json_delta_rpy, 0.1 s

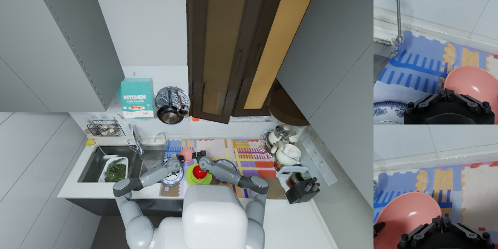R 673 3 87, 67 29 -69, 16 -96 -25, 4. L 655 123 87, 72 -6 -69, 16 -95 25, 4. Camera -54 16 1272, 68 4 -74, 3 -100 -2

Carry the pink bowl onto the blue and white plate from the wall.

{"right": {"position": {"x": -19.3, "y": 19.6, "z": 0.0}, "grip": 0.00}, "left": {"position": {"x": -19.8, "y": 19.7, "z": -0.1}, "grip": 0.00}}
